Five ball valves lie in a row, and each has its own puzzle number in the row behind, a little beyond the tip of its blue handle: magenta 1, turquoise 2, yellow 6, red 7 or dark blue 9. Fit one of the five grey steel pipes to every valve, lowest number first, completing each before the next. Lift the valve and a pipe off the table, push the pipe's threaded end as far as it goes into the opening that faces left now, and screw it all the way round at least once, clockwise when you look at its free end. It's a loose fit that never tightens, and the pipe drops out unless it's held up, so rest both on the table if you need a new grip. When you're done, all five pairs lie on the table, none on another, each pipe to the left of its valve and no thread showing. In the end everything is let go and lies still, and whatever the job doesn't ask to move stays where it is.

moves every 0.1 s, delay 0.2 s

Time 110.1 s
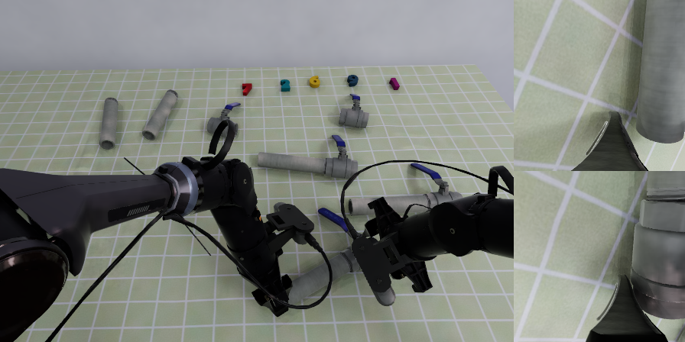C552 R548635311481592534460462583043 L506634289530588463539453420049

L502499500496501496500
hold
hold
hold
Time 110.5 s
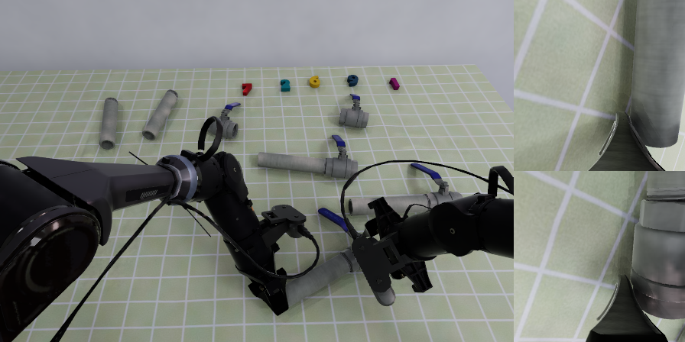C552 R548635311481592534460462583043 L507634288536579451534440428041

hold
L501500501505500502481
L502499501509499505481
L503498503521498510491
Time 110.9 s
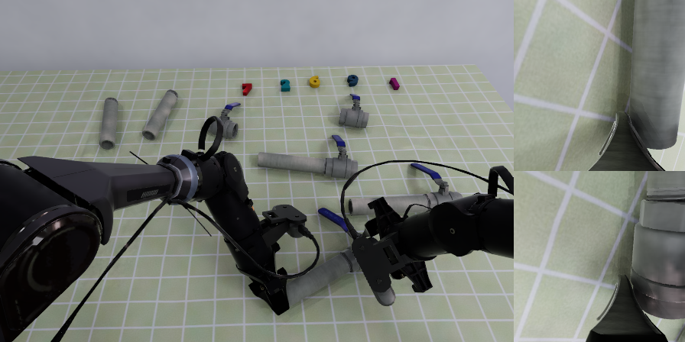C552 R548635311481592534460462583043 L507634288537579451533440427037

L505497505531498515492
L506497506542497519492
L506496506548497521490
L506496506552498521490
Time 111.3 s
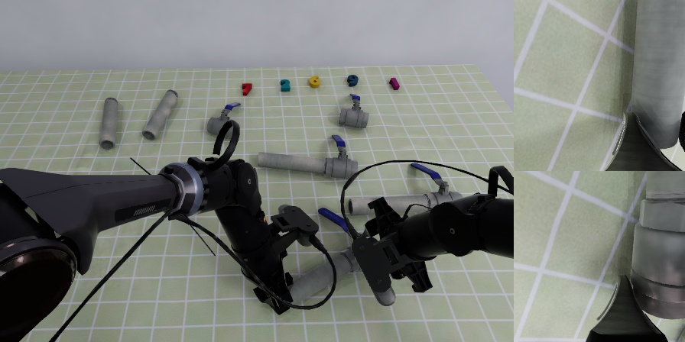C552 R548635311481592534460462583043 L508634288525592470540462417032

L506496507553499521490
L505497507549500519490
L505497507545500517490
L506497507534501511490
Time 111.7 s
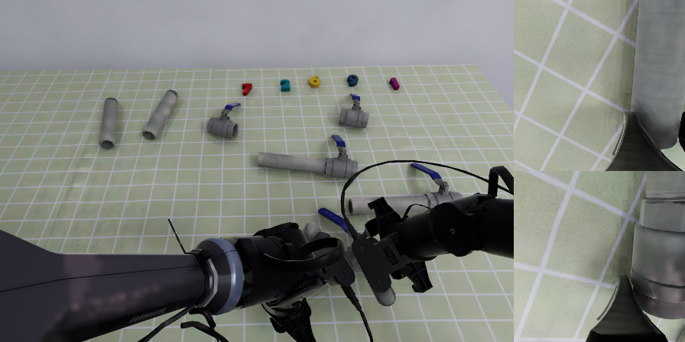C552 R548635311482592534460462583043 L508634288496597523544522413032

L505497506525501507490
L506497504510502501514
L506496502499502495507
L506497501484503488510
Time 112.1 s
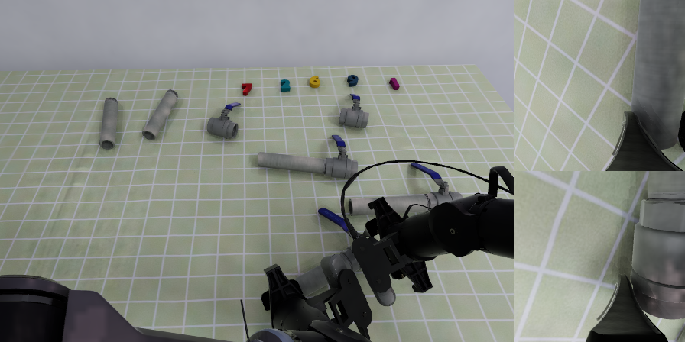C552 R548635311482592534460462583043 L508634289481582554538557427033

L504497500473503483506
L500498499462504478514
L498498497456505475511
L499499496453505473505
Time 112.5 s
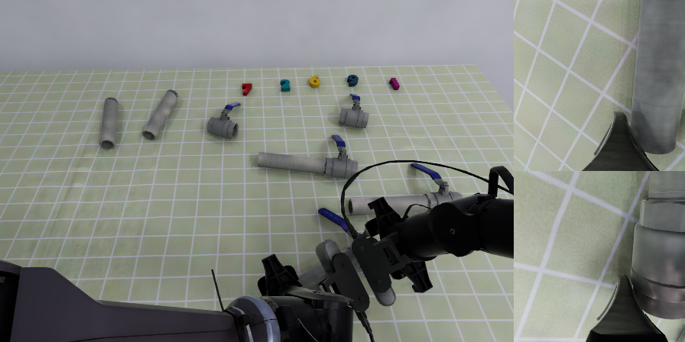C552 R548635311482592534460462583043 L508633290491592538543538418048

L501498497452504471500
L505496499456504472494
L504498496460504476494
L504499496470503482488
